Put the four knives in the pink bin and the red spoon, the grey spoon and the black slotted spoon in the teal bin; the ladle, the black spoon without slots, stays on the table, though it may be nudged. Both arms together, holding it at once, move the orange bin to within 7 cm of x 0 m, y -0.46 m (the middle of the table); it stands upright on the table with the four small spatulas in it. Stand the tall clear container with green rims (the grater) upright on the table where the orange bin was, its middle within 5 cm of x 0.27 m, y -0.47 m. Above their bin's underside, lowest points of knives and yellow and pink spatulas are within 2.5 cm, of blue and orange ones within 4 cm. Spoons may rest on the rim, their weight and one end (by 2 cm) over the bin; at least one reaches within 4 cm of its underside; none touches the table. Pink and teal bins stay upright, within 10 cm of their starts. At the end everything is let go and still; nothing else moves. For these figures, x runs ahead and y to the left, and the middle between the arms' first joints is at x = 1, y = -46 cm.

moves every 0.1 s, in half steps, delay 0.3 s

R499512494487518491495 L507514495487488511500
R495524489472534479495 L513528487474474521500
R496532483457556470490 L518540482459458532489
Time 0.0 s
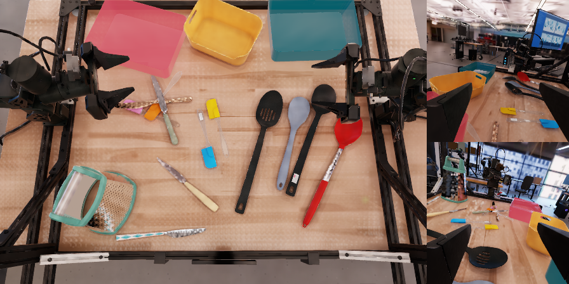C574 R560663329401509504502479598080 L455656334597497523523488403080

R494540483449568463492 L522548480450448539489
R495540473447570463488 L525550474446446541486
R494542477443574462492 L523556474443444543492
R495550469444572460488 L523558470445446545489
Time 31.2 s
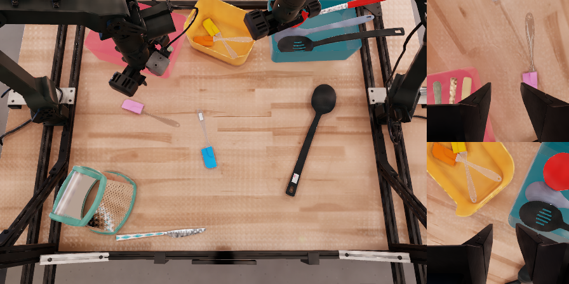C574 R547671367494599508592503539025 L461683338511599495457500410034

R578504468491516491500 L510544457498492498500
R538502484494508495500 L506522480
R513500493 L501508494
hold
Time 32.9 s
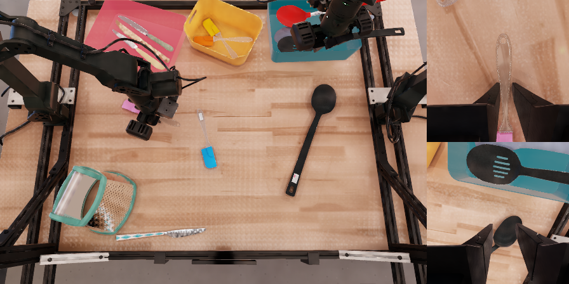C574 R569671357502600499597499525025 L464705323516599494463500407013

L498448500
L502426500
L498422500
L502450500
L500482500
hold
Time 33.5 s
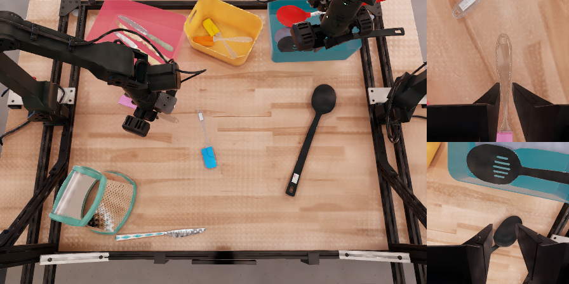C574 R569671357502600499597499525025 L464693323515599494463500407013

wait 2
L521486526
L541472552500498498490
L566454581501496494490
L577446594501494494490
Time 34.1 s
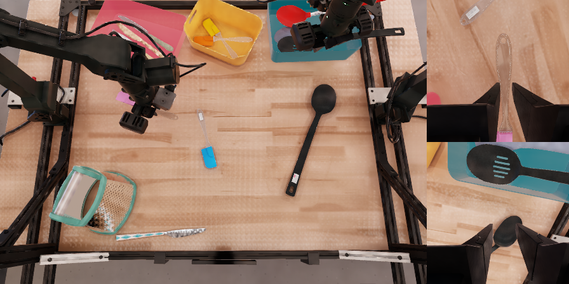C574 R569671357502600499597499525025 L465690325515599494463500407013

L584444603501494494490
L584450603501496494490
L586458607499488490490
L586462607500482484490
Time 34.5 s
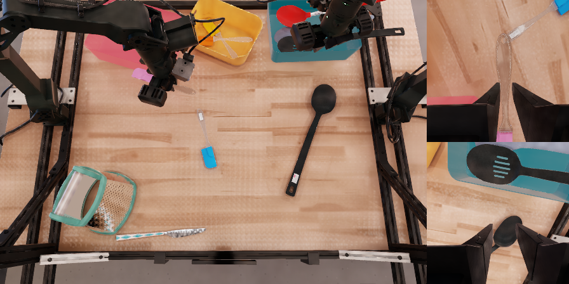C574 R569671357502600499597499525025 L480681343519598495467501406013

L588474607500472478490
L592480610503468472490
L592490610501464470490
L590494609501466470490
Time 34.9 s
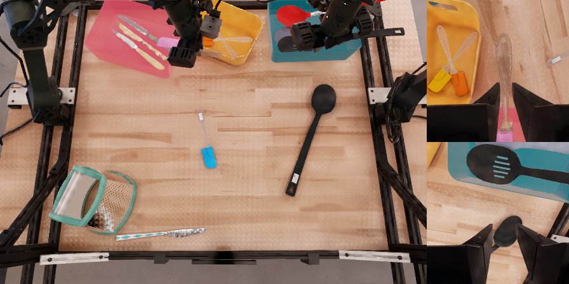C574 R569671357502600499597499525025 L498674364529596497478504403013

L564530579497476486490
L541564548494486501490
L520588518491494513490
L507592507490498517490
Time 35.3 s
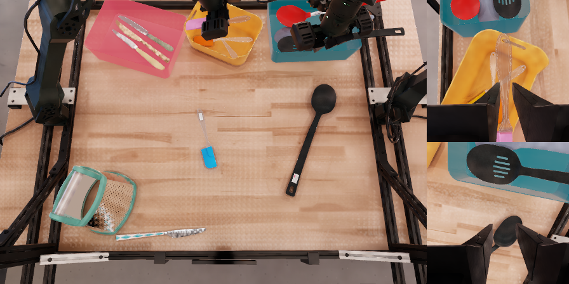C574 R569671357502600499597499525025 L514676385545589507502507400013

L504572502495500512490
L502554500497500508490
L502528502500500502517
L500510500500500500517
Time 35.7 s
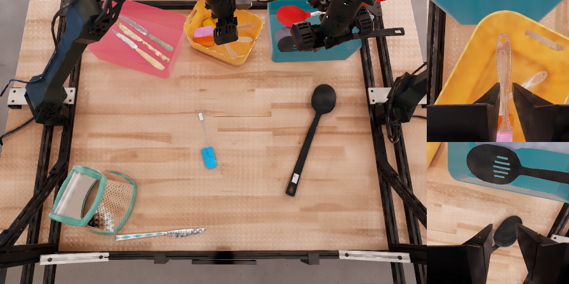C574 R569671357502600499597499525025 L516694386535594502503501400013

L500502500500500500514
hold
L502496500
hold
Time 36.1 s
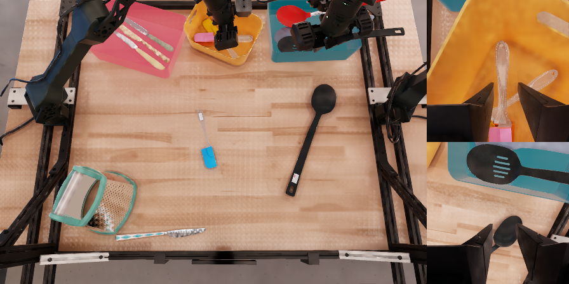C574 R569671357502600499597499525025 L517697386534594502503501400028

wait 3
L495468485500508496500
L490438475503516494500
L480424438505538494500
L471424409504554496500
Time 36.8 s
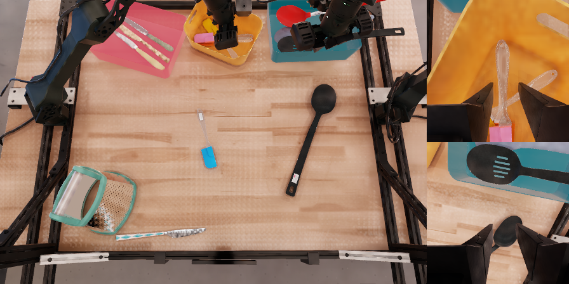C574 R569671357502600499597499525025 L516696386534594502503501400028

L462460382504568502500
L459490367504574504500
L457506367501576506500
L459504365501578506500
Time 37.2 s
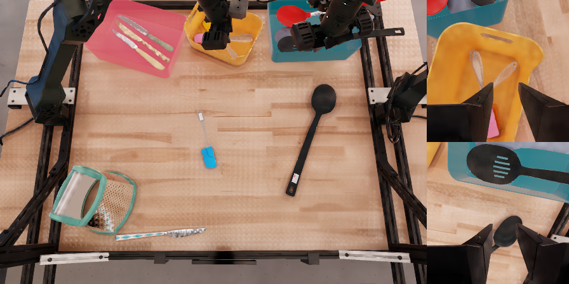C574 R569671357502600499597499525026 L511681370537593491470503405028

L459508369502578504506
L457514367502580504506
L458534375502568504500
L462550380502556502500
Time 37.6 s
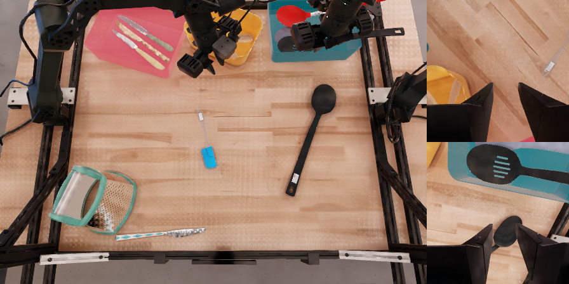C574 R569671357502600499597499525026 L503682343524594475424502435030

L471554409500538500500
L480546434500528500500
L491522471500514500500
L497506490
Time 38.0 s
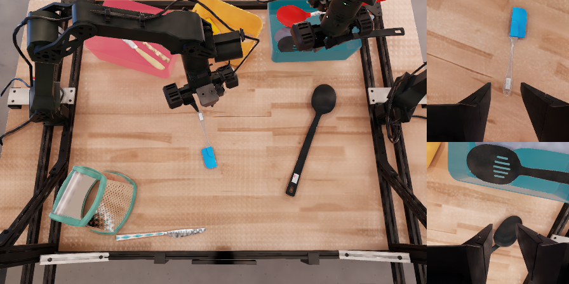C574 R569671357502600499597499525026 L495690319510594468405500470034

hold
hold
hold
hold
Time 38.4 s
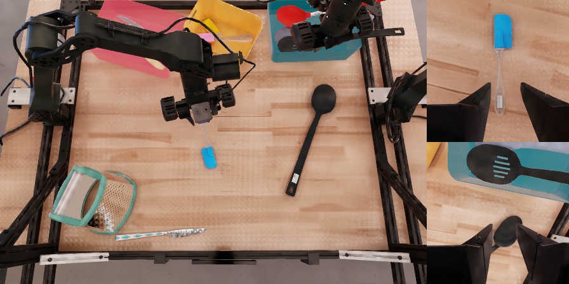C574 R569671357502600499597499525026 L494693316508594467403500476034

hold
L506534501
L514564503
L508568503
L504550500
L500526500500502500466
L498510502500500500466
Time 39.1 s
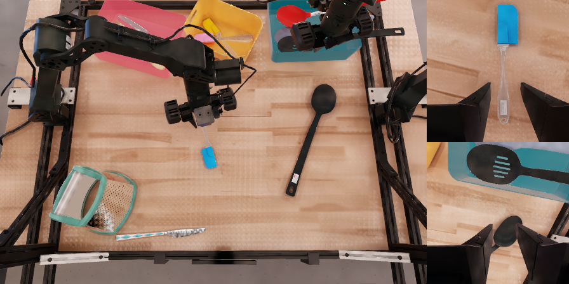C574 R569671357502600499597499525026 L496702316508594467403500476034

L500498500500500498479
L498502500500500500488
L500500500500500500488
L500500502500500500488
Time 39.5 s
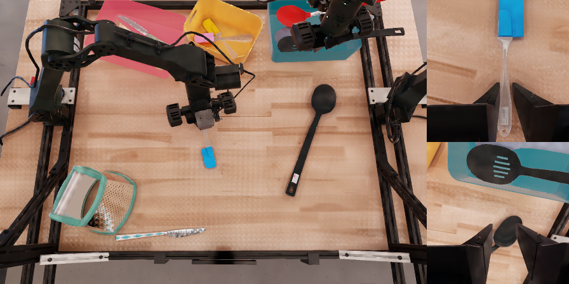C574 R569671357502600499597499525026 L495705316509594467403501476013

L500474500
L498446500
L500424500
L498422500
L500450500
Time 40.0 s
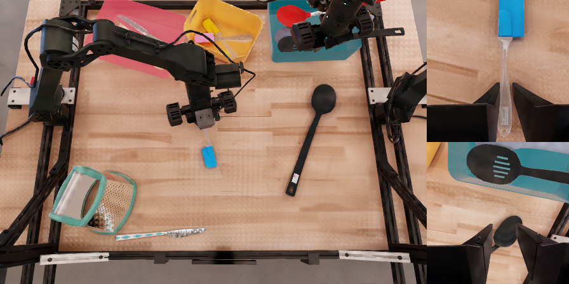C574 R569671357502600499597499525026 L496700316509594467403501476013

L500482500
hold
hold
L503480526504480498490
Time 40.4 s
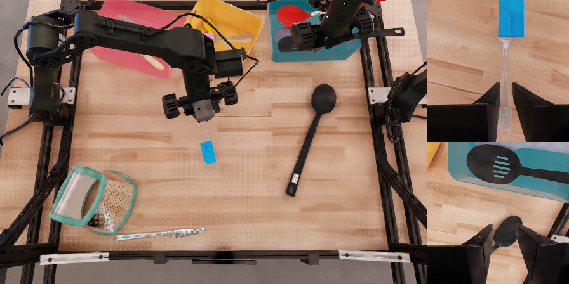C574 R569671357502600499597499525026 L495690316509594467403501476013

L503460553506460497490
L506442583511438495490
L506438601513428493490
L506446619515424495490
L507454629516424500490
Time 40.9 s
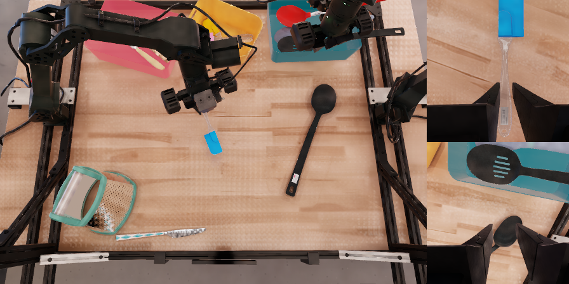C574 R569671357502600499597499525026 L496684325517595474411504455013

L507472635516428502490
L506486641514430501490
L506496641514430503490
L506496643514430503490
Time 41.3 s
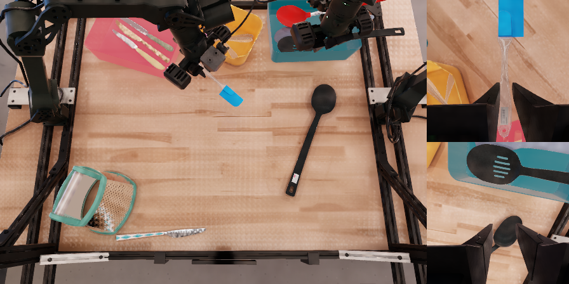C574 R569671357502600499597499526026 L498675350526597498445513417013

L507520611509446507490
L504548585505460509490
L504576541499480512490
L502588516495492514490
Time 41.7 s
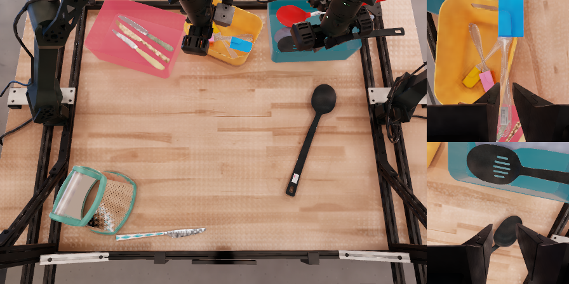C574 R569671357502600499597499526026 L499676378519596518487521403013

L502574502495500510490
L502556498497500506490
L502526500500500502517
L502510500500500500517
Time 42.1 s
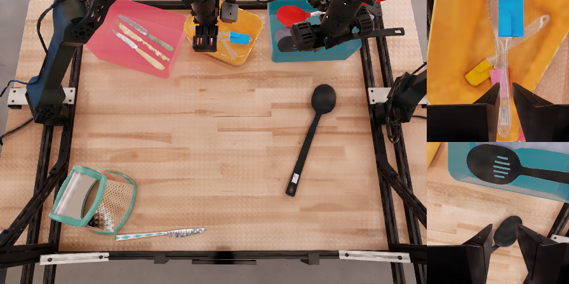C574 R569671357502600499597499525026 L499692382509598517493518402013

L500502500500500500514
hold
hold
hold
